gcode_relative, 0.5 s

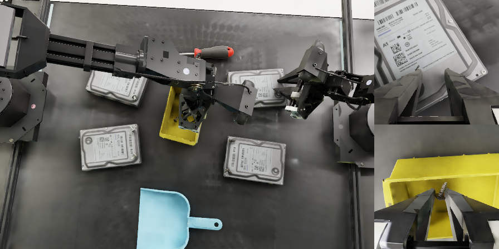R -14 26 75, 1 6 -100, 98 -20 -1, 8. L -94 231 43, -26 -66 -71, -93 37 0, 20. Camera 175 22 774, -20 -3 -98, -7 100 -1

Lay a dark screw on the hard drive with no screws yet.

T1 G91 G1 X-18.5 Y72.8 Z-31.7 A12.7 B0.8 C0.2 S0.0
T2 G91 G1 X0.0 Y0.0 Z0.0 A0.0 B0.0 C0.0 S20.0
